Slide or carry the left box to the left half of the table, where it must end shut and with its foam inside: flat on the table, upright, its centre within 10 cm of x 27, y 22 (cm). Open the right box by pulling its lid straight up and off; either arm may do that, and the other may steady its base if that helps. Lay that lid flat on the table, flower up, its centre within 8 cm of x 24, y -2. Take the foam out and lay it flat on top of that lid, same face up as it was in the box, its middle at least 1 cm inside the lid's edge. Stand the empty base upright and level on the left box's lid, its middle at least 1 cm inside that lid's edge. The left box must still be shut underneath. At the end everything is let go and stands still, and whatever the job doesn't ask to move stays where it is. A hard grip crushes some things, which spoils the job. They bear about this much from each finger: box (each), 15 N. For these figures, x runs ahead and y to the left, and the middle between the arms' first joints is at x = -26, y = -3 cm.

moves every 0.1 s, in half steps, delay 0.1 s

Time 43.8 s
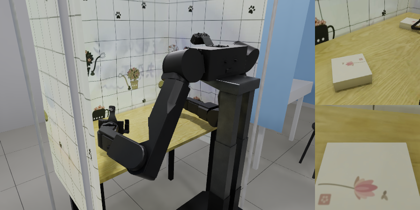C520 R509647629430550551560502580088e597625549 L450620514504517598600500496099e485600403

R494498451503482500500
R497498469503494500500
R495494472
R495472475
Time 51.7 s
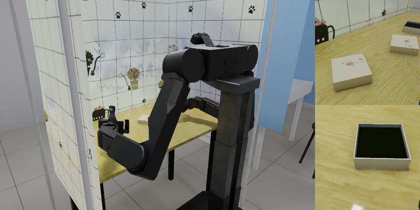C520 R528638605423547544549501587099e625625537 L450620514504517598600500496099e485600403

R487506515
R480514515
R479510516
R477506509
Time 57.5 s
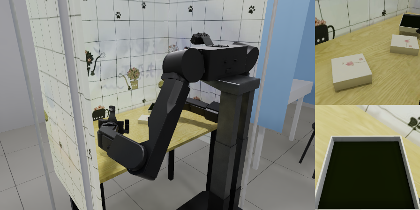C520 R505639612428543554537458583083e609624551 L450620514504517598600500496099e485600403

R506472505539492481500
R505472504538492482500
R503474500538490482500
R503476503539492481500
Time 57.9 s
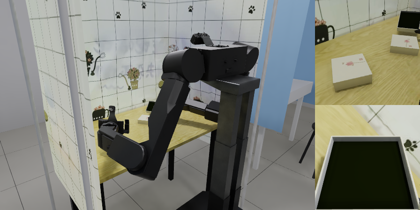C520 R501636609429538559525436572083e608623554 L450620514504517598600500496099e485600403

R505476504539492481500
R503476503538492482500
R506478502538492479500
R506478502538492479500
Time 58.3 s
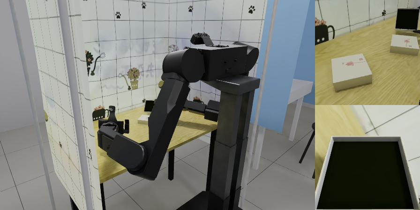C520 R497633606429531563513418556083e607622557 L450620514504517598600500496099e485600403

R505476504538492482500
R505480504538492482500
R506482502538492479500
R507488504538492479500
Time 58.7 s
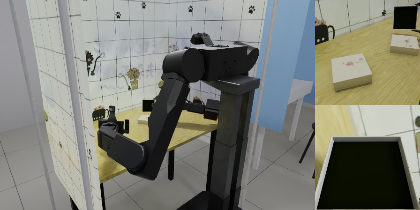C520 R494629602428524565500406534083e606620561 L450620514504517598600500496099e485600403

R509490505539492481500
R512500505538494479500
R516508506538496479500
R518512510537496481500
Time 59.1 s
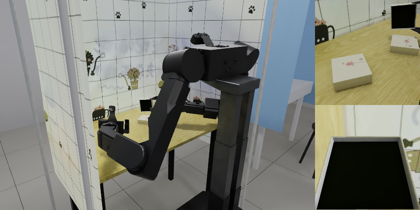C520 R490626598426515566488401509083e604618565 L450620514504517598600500496099e485600403

R521520512535498480500
R523518516534498481500
R521514515530498486500
R524514518530498486500
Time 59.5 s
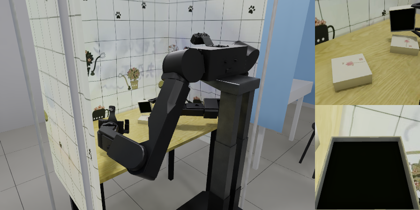C520 R489627595425507565480403487083e603616568 L450620514504517598600500496099e485600403

R526516519530498486500
R526514519530500486500
R525514520530500486500
R523512522519500490500
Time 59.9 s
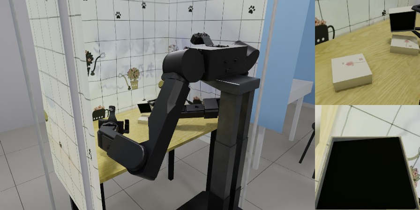C520 R488627592423499564476408469083e602615570 L450620514504517598600500496099e485600403

R527514530509502492500
R530512533505504494500
R529510531505504494500
R527510530505504494500
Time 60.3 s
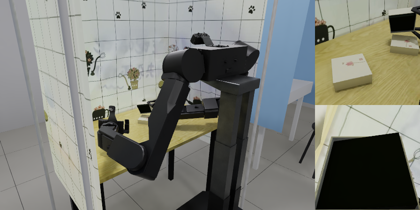C520 R488628592422497563475410465083e602614571 L450620514504517598600500496099e485600403

R527510530505504494500
R522506523504504495500
R510502510
R503498503
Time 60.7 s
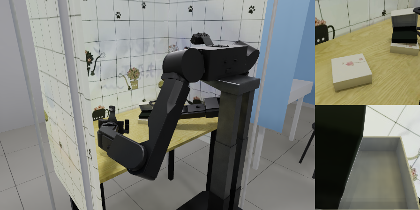C520 R491629595423498564472411463083e604613572 L450620514504517598600500496099e485600403

hold
hold
R508498506490500515500
R512500510480502527500
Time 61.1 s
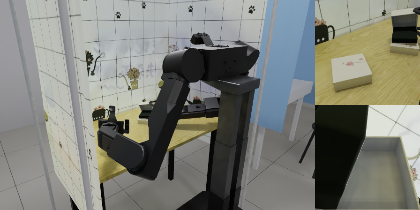C520 R491628595423496563475410463083e605613572 L450620514504517598600500496099e485600403

R520516519476506526500
R524528515472506524500
R525526529472504515500
R527518546474502507500
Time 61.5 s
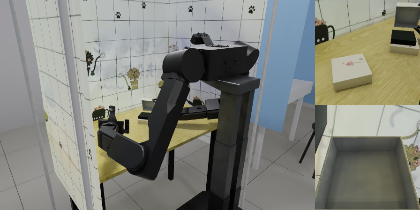C520 R495627600425491566492403478084e607614570 L450620514504517598600500496099e485600403

R522506536487502503500
R523488532483504504500
R515474523471502507500
R507448514466500513500
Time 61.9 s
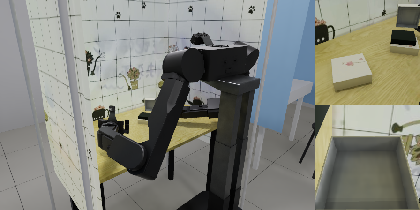C520 R499629607427500568494400494084e610614571 L450620514504517598600500496099e485600403

R503436505465500518500
R487448487466496513500
R476462472465492510500
R460478457464490509500
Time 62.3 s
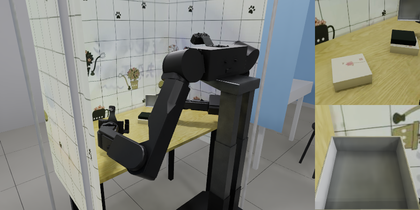C520 R499623608426515566499402521084e612613571 L450620514504517598600500496099e485600403

R444480446464490509500
R431486430461488509500
R417486416459486512500
R418484417459486512500
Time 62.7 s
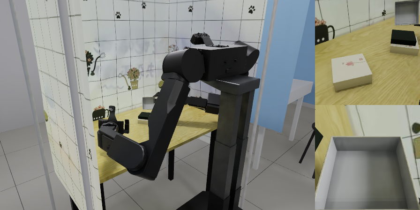C520 R493625601423531556497411545084e608614571 L450620514504517598600500496099e485600403

R423486423457486511500
R425490428458488510500
R427496429460488508500
R426502426458488507500
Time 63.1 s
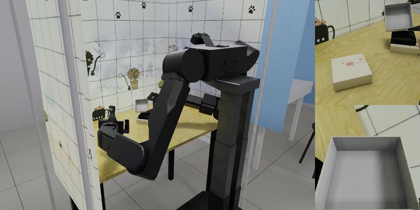C520 R483625589418541539495426567084e599616567 L450620514504517598600500496099e485600403

R426504426456488506500
R425500425456488506500
R425500428456488506500
R426500426456488506500
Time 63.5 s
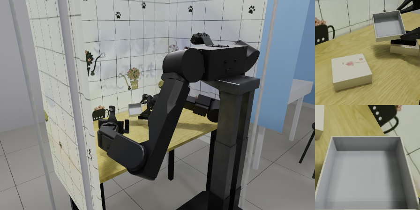C520 R473628579415549520489447584084e590617564 L450620514504517598600500496099e485600403

R426502426458488504500
R427500422456488506500
R426500420456488506500
R427500422455488504500
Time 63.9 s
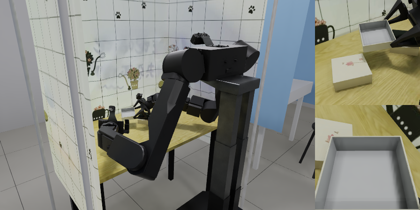C520 R463630569414551500483471594084e580617560 L450620514504517598600500496099e485600403

R429500420456488503500
R446494440473492504500e452486492
R454502446478492505500e460484501
R460514448482490503500
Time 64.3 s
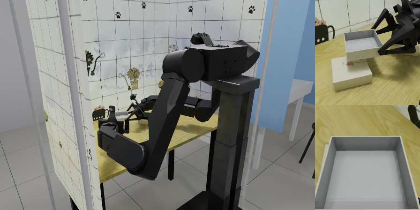C520 R454631560413547485479492597084e572615558 L450620514504517598600500496099e485600403

R466526459483494499500
R469520453487494500500
R466506451492494504500
R467500455493494505500e472486500
